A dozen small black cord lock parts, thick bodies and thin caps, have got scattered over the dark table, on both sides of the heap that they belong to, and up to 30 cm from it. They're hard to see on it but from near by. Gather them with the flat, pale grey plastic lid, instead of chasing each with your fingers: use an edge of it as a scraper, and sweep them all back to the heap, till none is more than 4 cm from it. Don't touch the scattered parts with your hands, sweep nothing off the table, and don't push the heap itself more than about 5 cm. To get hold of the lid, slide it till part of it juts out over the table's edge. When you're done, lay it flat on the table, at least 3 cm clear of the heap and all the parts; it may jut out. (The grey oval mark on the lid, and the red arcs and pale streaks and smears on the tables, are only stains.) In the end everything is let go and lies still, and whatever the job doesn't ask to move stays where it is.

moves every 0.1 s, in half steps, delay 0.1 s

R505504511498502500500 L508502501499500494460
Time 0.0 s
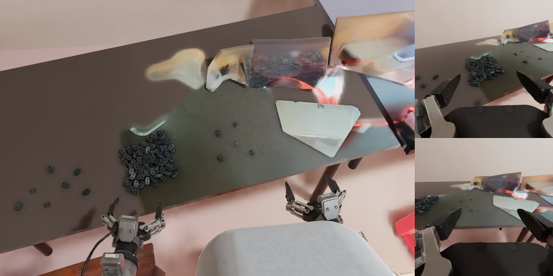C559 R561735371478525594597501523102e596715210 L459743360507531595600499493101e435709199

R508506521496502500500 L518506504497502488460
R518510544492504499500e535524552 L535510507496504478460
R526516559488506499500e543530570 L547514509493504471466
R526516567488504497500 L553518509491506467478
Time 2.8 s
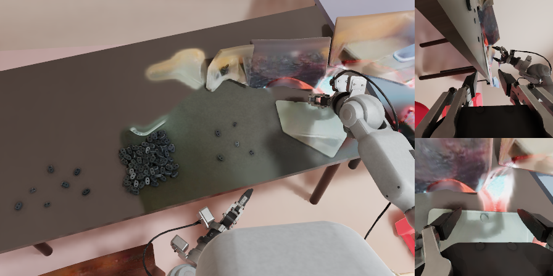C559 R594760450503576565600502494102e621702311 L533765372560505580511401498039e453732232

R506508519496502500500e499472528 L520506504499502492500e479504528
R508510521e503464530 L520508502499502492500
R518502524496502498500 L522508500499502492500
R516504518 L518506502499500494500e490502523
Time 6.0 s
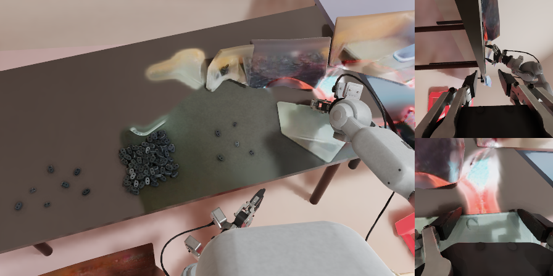C559 R600771444518578559595500470102e624692317 L541767373561500579499400500039e449734242

R483510428498524502500
R483510428498526502500
R477510429498526502500
R471510431498526502500
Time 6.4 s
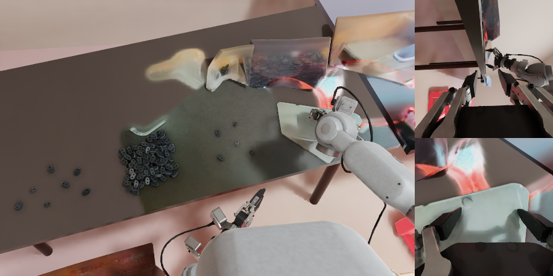C559 R599771432529578555588501453102e625696313 L541767373561500579499400500039e449734242

R465510430498526502500
R462510432498526502500
R460510434498526502500
R458510438498524502500
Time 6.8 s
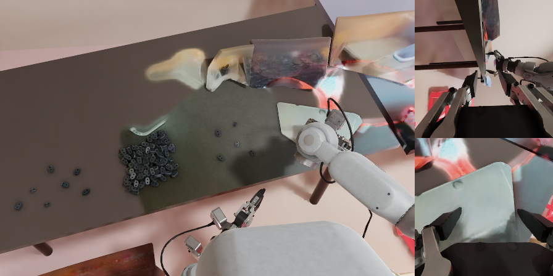C559 R595771418541578547575501434102e621701311 L541767373561500579499400500039e449734242

R461510446498522502500
R469510463498514502500
R484500482
R493490493
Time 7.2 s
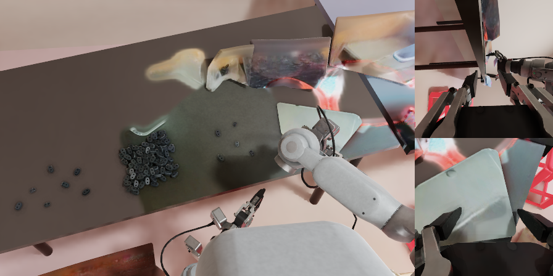C559 R590771411545579542567501426102e618704312 L541767373561500579499400500039e449734242

R498466500500492500500
R503444506502488500500
R503458506502492500500
R496482504
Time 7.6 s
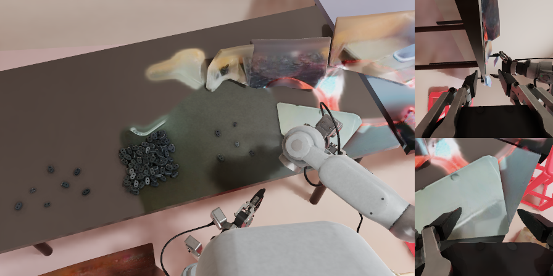C559 R591764411543579544571501429102e620702311 L541767373561500579499400500039e449734242

R494500499
R496502500
R496502500
R496502500
R496502500
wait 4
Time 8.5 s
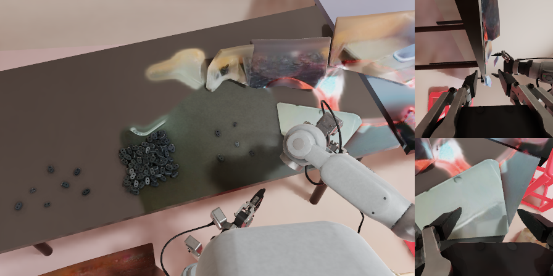C559 R591764411543579544571501430102e621701312 L541767373561500579499400500039e449734242

hold
R501500510498496502500
R504500520496490502500
R516494546496484504500
R524492563494478503500
R529490571494476503500
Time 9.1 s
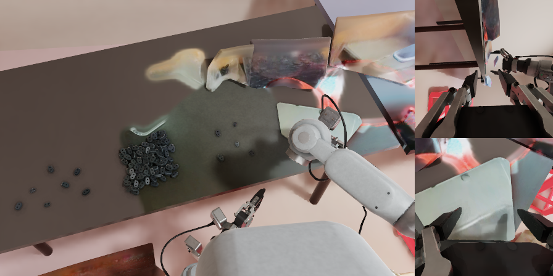C559 R590765419534582545580500440102e622699313 L541767373561500579499400500039e449734242

R527490571494476503500
R529492571492476503500
R531492573492474503500
R531492573492474503500
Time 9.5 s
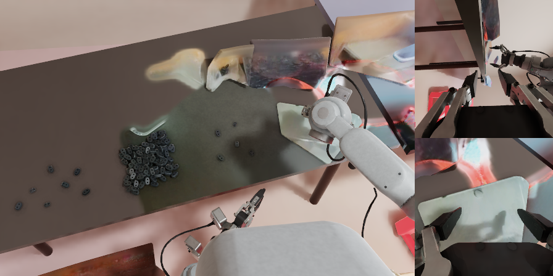C559 R592765431523586546590500456102e623694317 L541767373561500579499400500039e449734242

R531492571492476503500
R527494571494476503500e487444547
R526496565494478501500e485440549
R528496543496488498500
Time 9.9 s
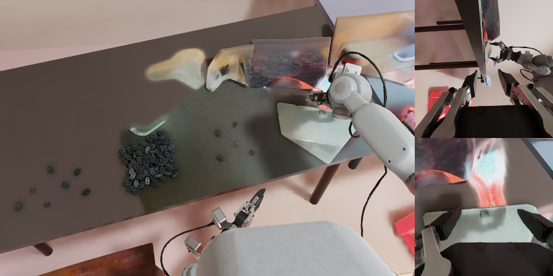C559 R595765445509589544597501477102e620685325 L541767373561500579499400500039e449734242

R523508530498494498500
R512522523496492500500e483464529
R514520519496494500500e485464527
R517514514
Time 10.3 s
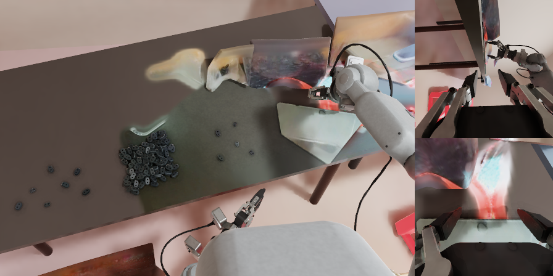C559 R596768450506590542598502482102e617680330 L541767373561500579499400500039e449734242

R512516505
R504516500
R504516500e497486508
R504512502e499480510
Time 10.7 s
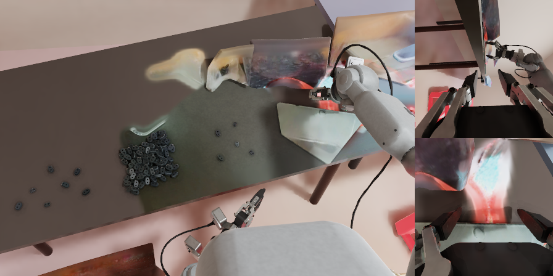C559 R597771450506590542598502482102e616678332 L541767373561500579499400500039e449734242

R508508503
R504506504
R504508502
R504506502
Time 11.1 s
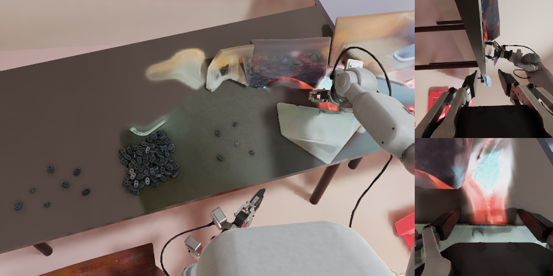C559 R597773451507590542598501482102e615676333 L541767373561500579499400500039e449734242

R504504500e500488504
R504504498e502488504
R504504496
R502504498
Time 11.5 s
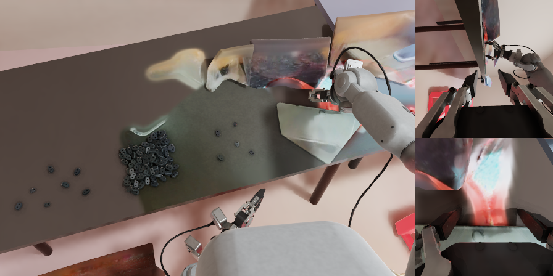C559 R597773451507590543598501482102e615675333 L541767373561500579499400500039e449734242

R504504498
R502504496
R502504496
R502504496
R502502496
R502502496
R502502498
R502502498
R502502498
R503502494
R501504490
R500504482
R496504476
